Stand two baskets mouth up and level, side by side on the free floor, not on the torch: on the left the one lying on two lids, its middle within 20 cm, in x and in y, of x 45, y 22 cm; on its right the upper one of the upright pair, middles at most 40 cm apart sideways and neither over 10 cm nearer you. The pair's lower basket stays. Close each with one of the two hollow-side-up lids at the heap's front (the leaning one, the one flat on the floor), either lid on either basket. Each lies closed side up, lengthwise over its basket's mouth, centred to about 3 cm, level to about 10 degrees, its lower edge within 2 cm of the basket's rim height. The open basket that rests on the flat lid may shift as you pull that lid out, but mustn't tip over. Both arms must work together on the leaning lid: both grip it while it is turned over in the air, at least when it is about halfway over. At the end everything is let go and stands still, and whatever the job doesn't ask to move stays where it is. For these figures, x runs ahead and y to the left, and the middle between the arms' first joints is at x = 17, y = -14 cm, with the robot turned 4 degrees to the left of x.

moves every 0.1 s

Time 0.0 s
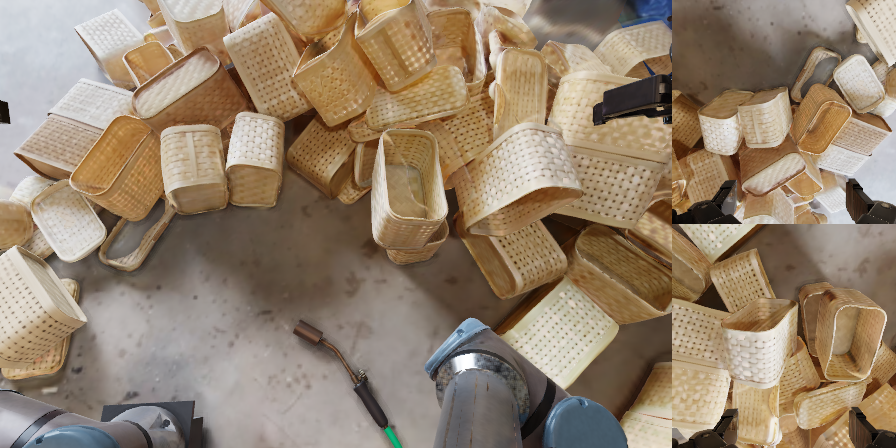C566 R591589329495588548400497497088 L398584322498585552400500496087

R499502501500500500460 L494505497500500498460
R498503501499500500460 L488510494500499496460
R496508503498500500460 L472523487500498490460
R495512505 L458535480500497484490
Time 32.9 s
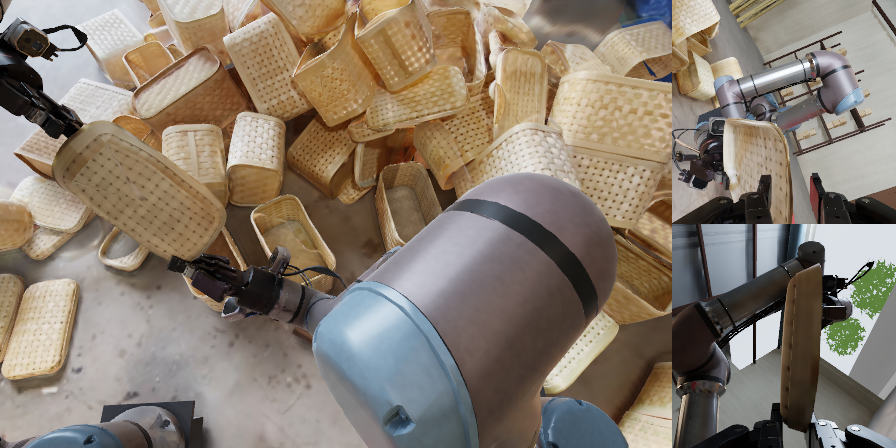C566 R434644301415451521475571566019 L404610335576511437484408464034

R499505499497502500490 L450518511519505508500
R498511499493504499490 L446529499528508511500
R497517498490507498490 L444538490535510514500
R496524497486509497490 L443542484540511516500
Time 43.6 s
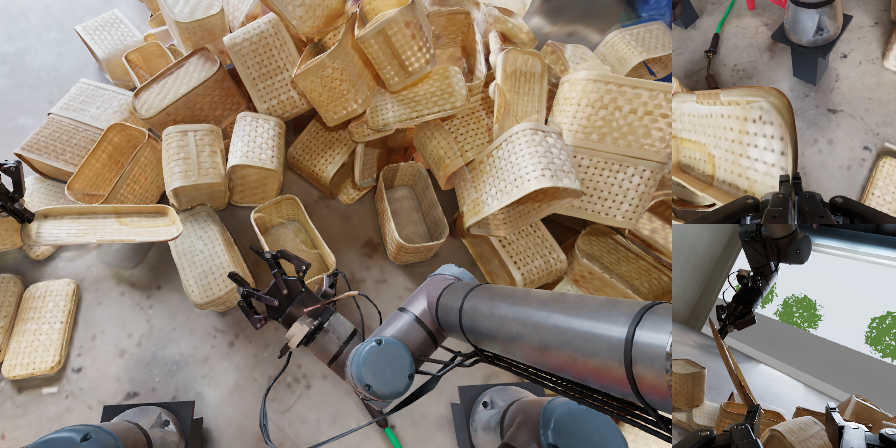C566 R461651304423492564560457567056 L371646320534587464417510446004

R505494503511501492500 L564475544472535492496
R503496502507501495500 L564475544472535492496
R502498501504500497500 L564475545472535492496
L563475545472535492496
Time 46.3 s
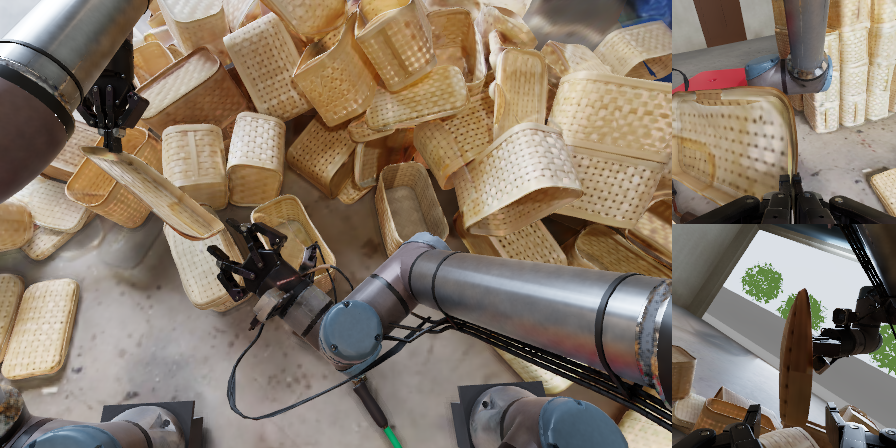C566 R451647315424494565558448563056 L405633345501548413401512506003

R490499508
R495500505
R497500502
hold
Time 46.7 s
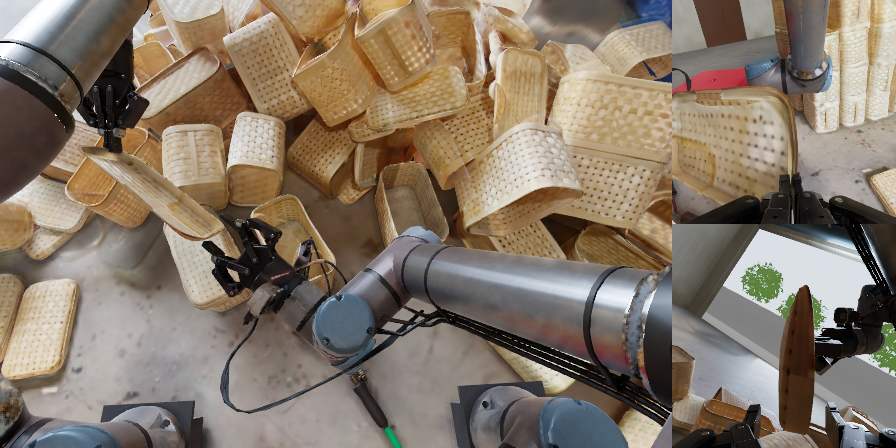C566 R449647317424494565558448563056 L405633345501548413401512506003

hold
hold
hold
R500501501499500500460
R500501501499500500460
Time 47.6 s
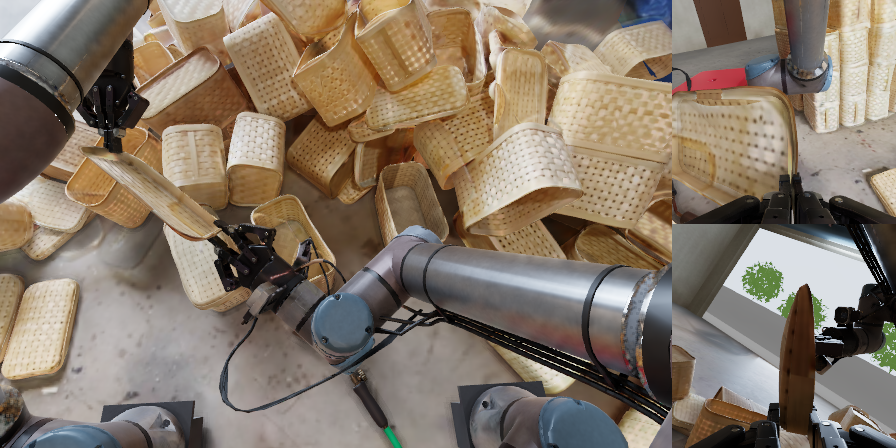C566 R449647317424495565557448563024 L405633345501548413401512506003

R500500501500500500477
R500500501500500500477
R500499501500500500477 L500500500500500500537
L500499500500500500537
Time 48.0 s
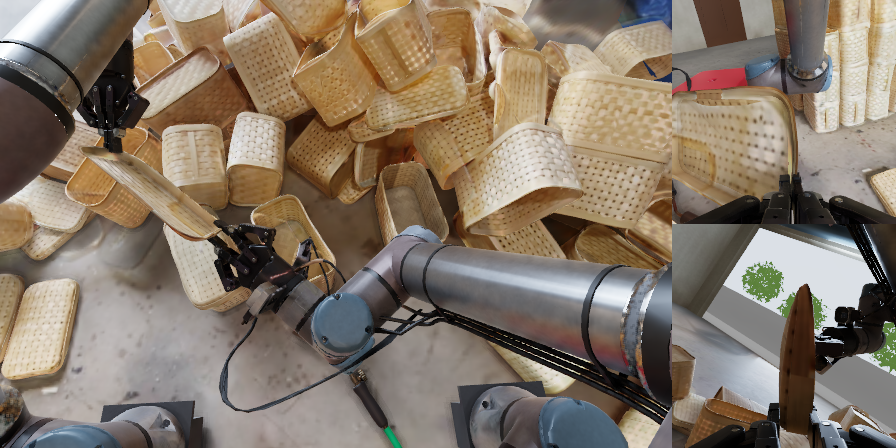C566 R449647317424495565557448564024 L405633345501549413401512506003

L500499500500500500537
L500499500500500500537
L500497505500500500527
L500494510500500500512
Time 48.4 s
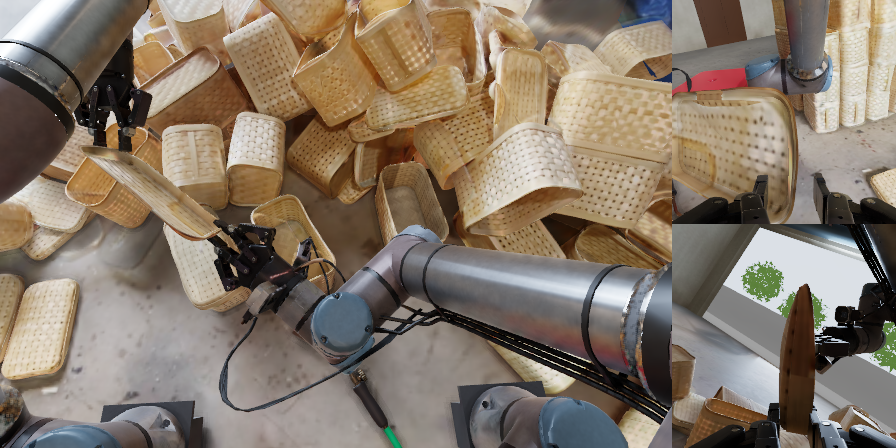C566 R449647317424495565557448564024 L405633345501549413401512506040

R502501499498500502490 L498488519
R504502498496500504490 L496484528
R509506495490501510490 L486482526
R515509492485501516490 L477482523
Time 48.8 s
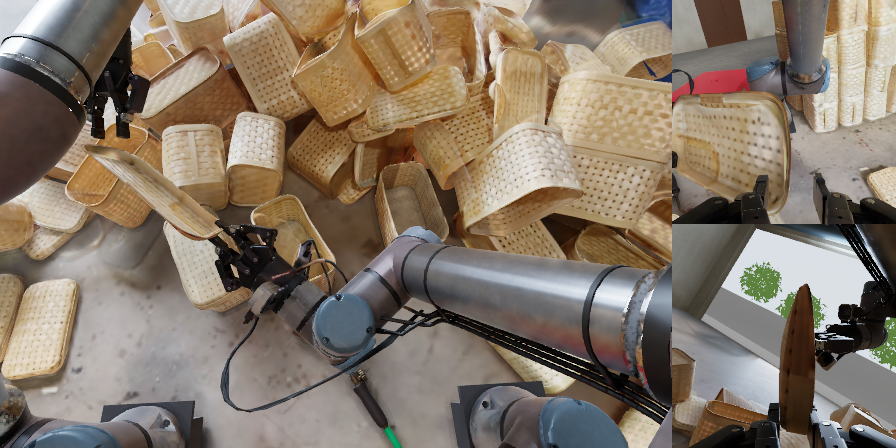C566 R449647317424494565559453565024 L404629351501549413401512506040

R522514489477502524490 L468484515
R528519485470502530490 L462485509
R533523483465502535490 L466488504
R537525481461502539490 L471491502
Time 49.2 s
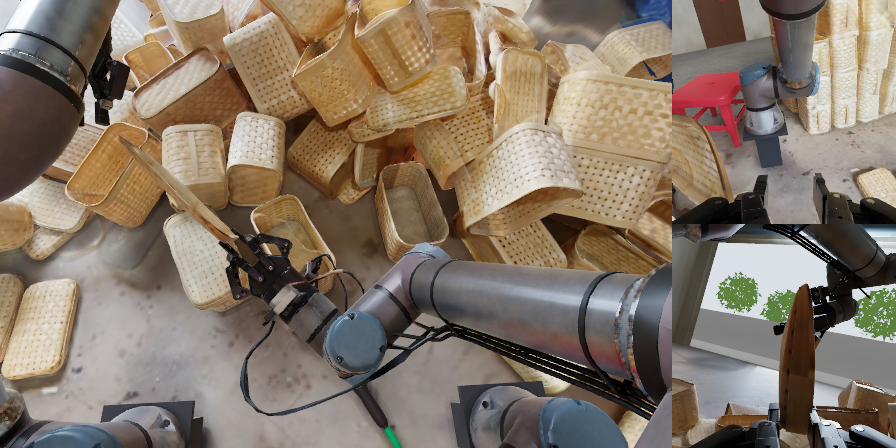C566 R456651314427492568568483571024 L397625353501549413401512506040

R539526480459502541490 L480495501
R540527479458503542490 L488497501
R540527479458503542490 L493499500
R540527479458503542490 L496500500
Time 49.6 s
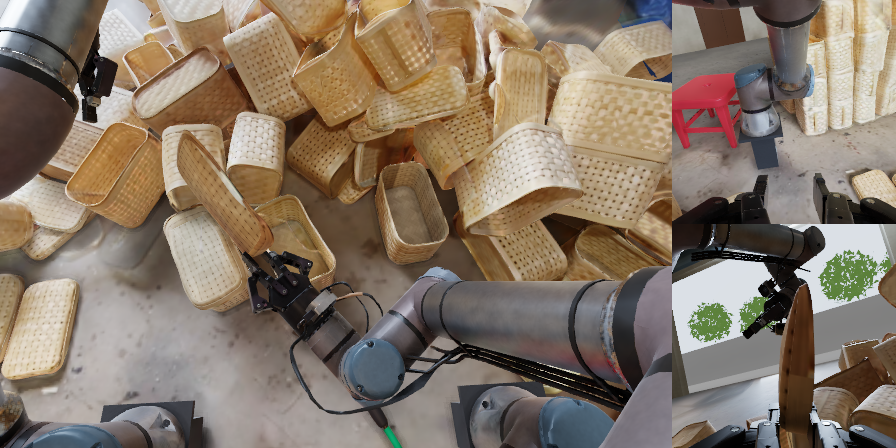C566 R465657309431492572567531567024 L393624353501549413401512506040

R540527479458503542490 L498500500
R540527479458503543490
R540527479458503543490
R540527479458503543490
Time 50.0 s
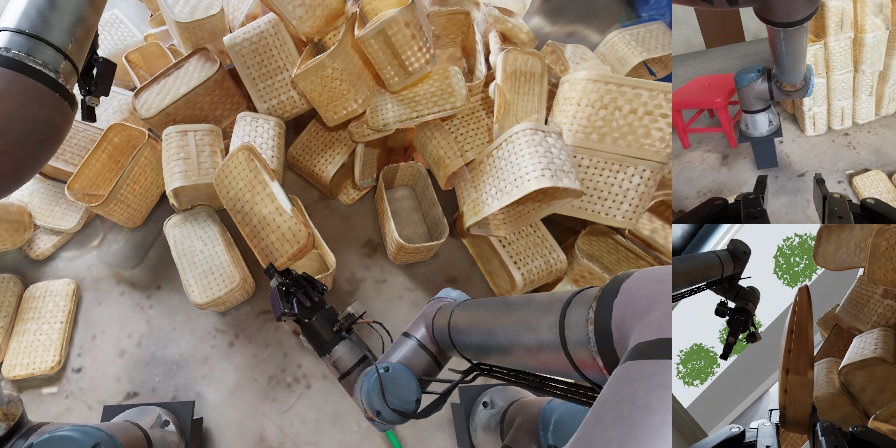C566 R474663304436494576549573547024 L393624353501549413401512506040

R536530481460502541490
R533533483462502538490
R526539487466502534490
R520545491469502530490
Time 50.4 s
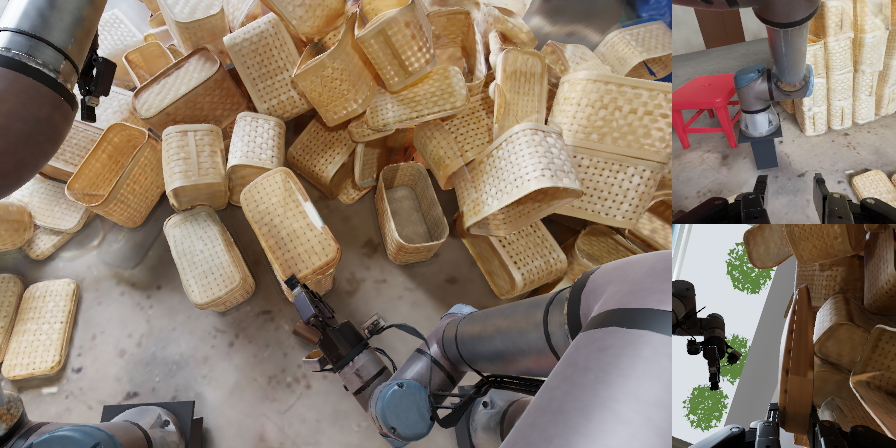C566 R482671300438498579522596519024 L393624353501549413401512506040

R513546494474502525490
R508546496479502521490
R504538497484501516490
R502530498488501512490
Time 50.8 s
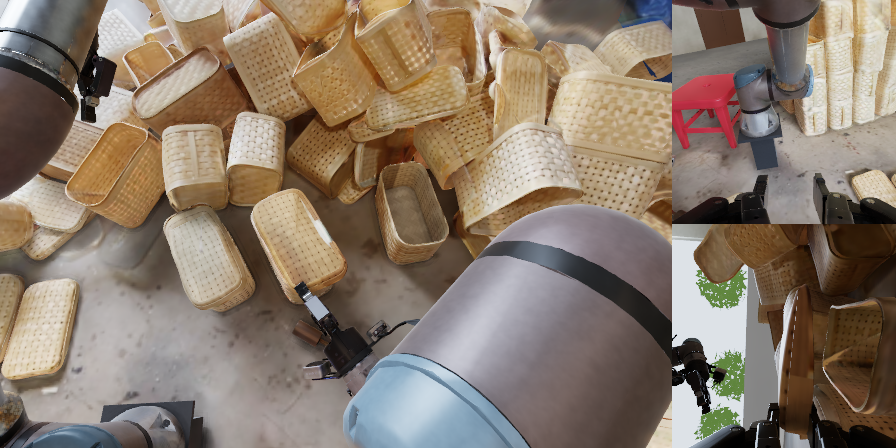C566 R484681299439502579504600501024 L392624353501548413401512506040

R501520499493501507490
R501512499496500504490
R501507499498500502490
R501504499
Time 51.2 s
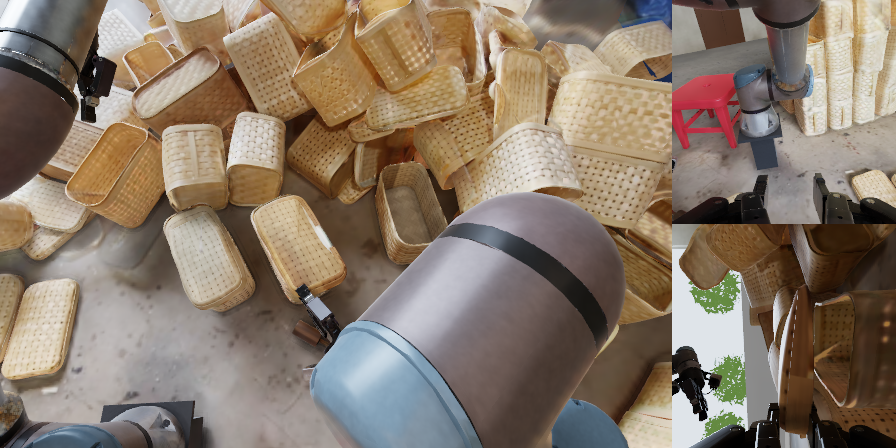C566 R484685299439503580499600496024 L392624353501548413401512506040

R500502499
hold
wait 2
R500503500
R500505501
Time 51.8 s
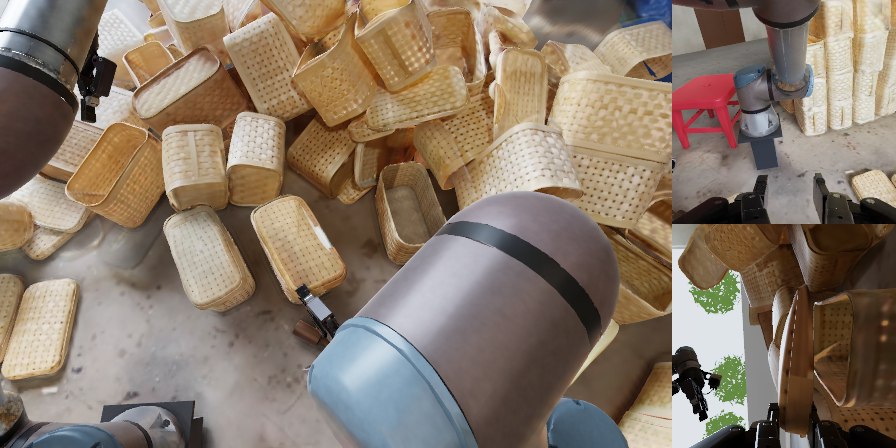C566 R484685299439503579499600496024 L392624353501548413401512506040

R499511503
R497516505
R496519507500501500490
R495521508
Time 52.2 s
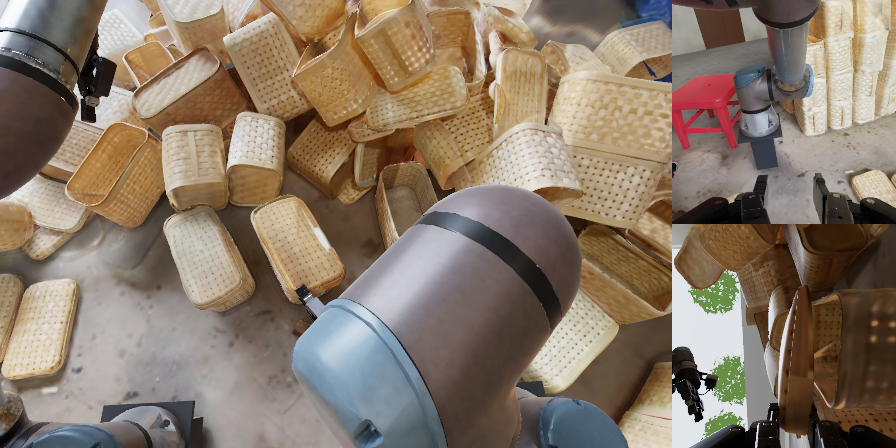C566 R484688300439503580499600496024 L392624353501548413401512506040

R495520508
R496518508
R496516507
R497514507
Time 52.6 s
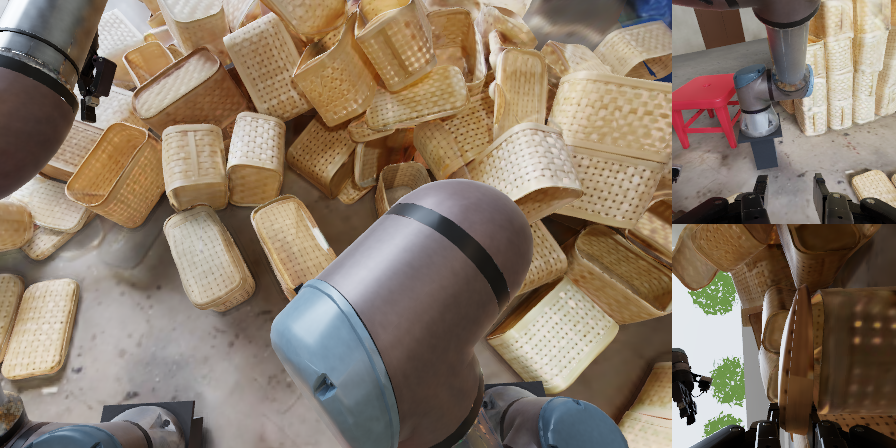C566 R483693302440503580499600496024 L392624353501548413401512506040

R498511506
R498508504
R499505503
R499503502
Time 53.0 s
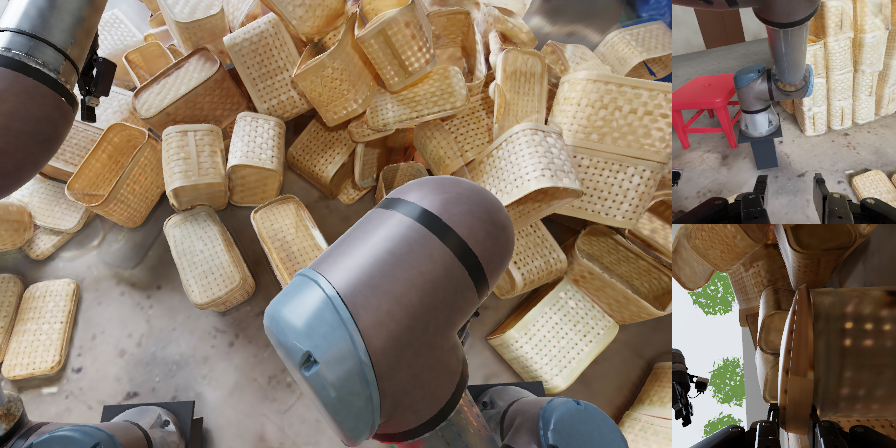C566 R482695303440503580499600496024 L393624353501548413401512506040

hold
hold
hold
R500500500501500500532
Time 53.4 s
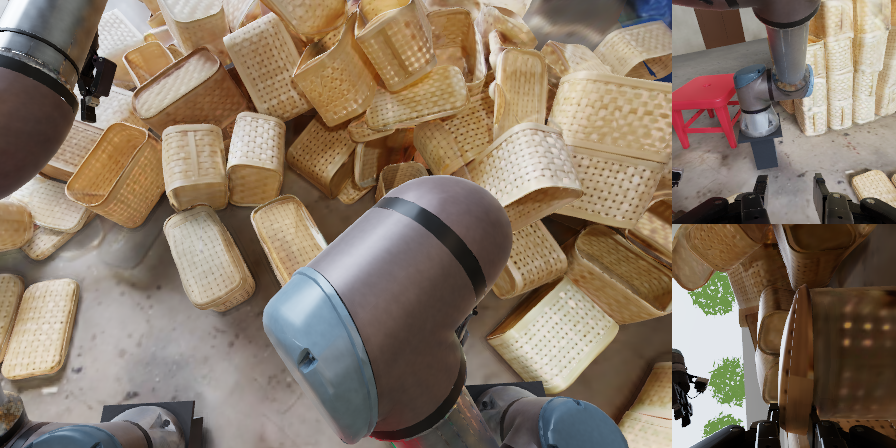C566 R482695303440503580499600496024 L393624353501548413401512506040

R501500500501500500532
R501500499501500500532
R501500499500500500532
R504500495500500500524
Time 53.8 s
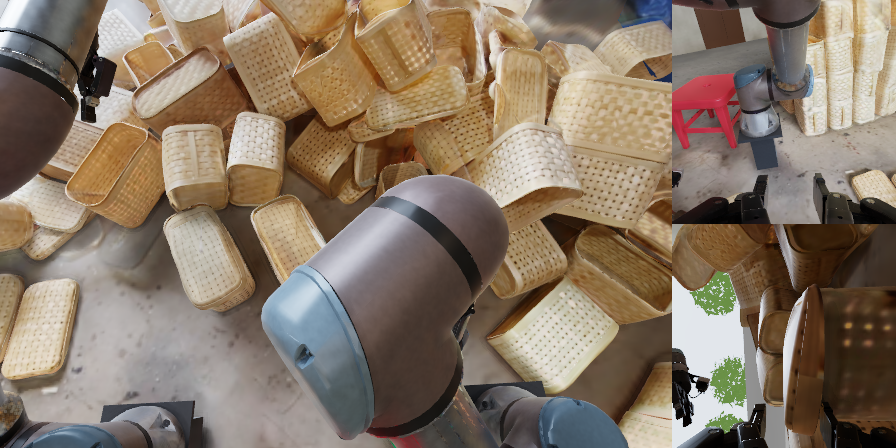C566 R482695303440502580499600497051 L393624353501548413401512506040

R506500491500500500508
R512498483
R518496476
R521490472
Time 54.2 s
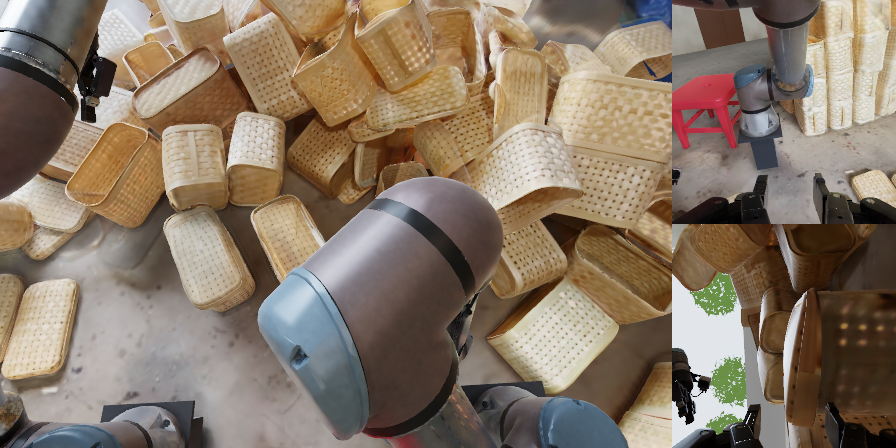C566 R484695300440502580499600497056 L393624353501548413401512506040

R522485471
R519484475
R515484480
R510487486
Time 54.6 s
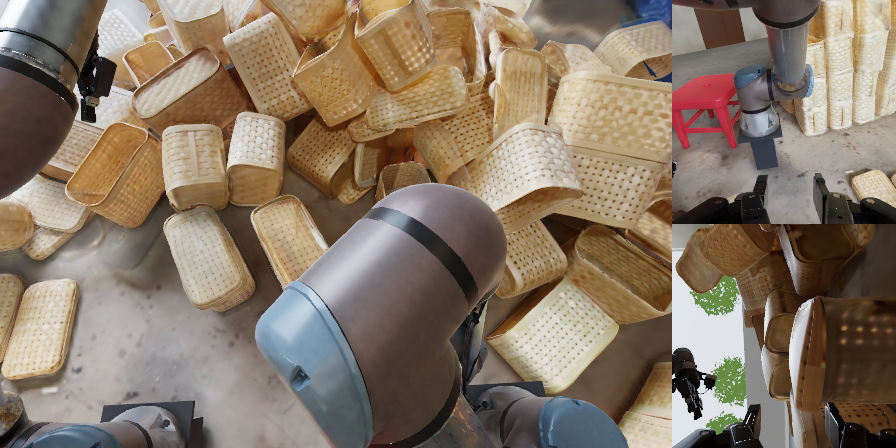C566 R489691294440502580499600496056 L393624353501548413401512506040

R506491491
R504495495
R502497498
R501498499
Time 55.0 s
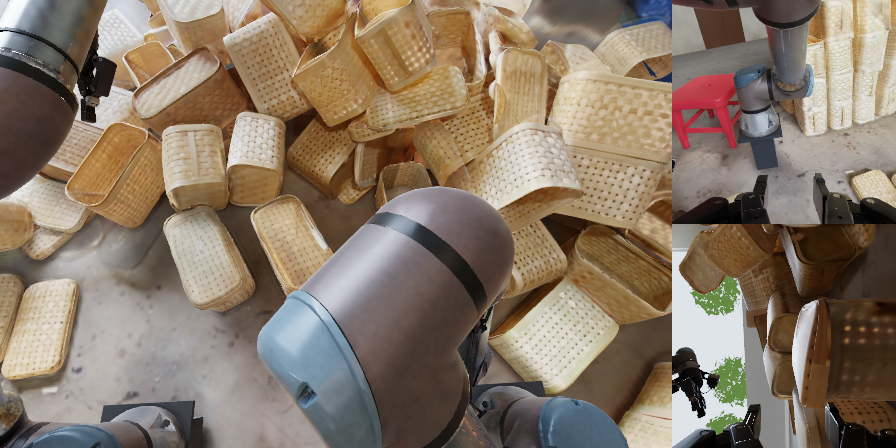C566 R490690292440502580499600496056 L393624353501548413401512506040

hold
hold
hold
hold
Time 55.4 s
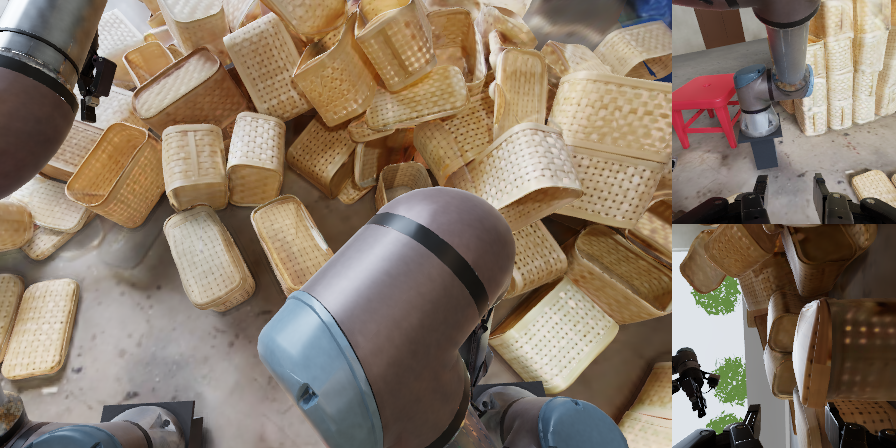C566 R490690292440502580499600497056 L393624353501548413401512506040

hold
hold
hold
hold
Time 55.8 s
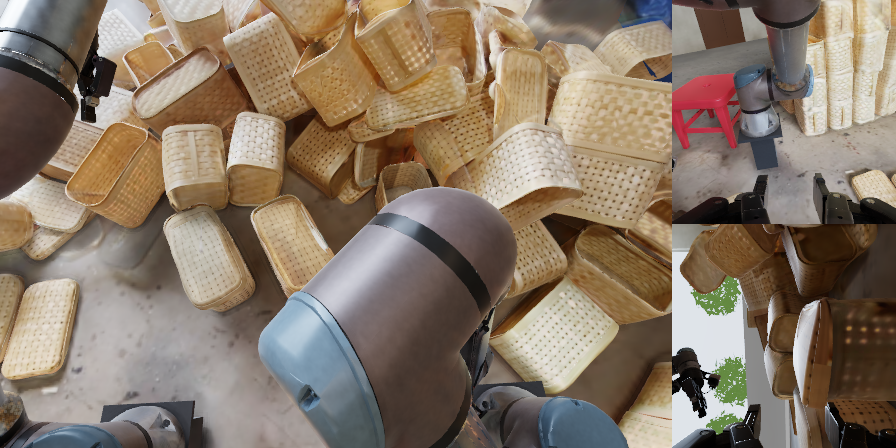C566 R490690292440502580499600497056 L393624353501548413401512506040

hold
hold
hold
hold
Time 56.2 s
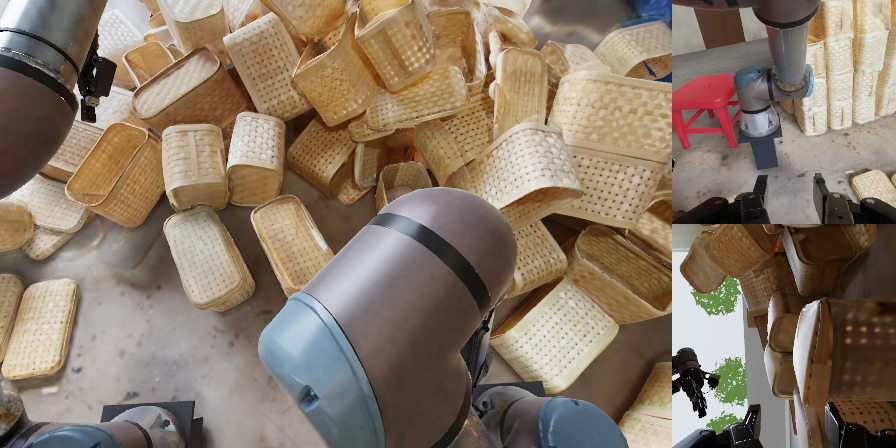C566 R490690292440502580499600497056 L393624353501548413401512506040

done
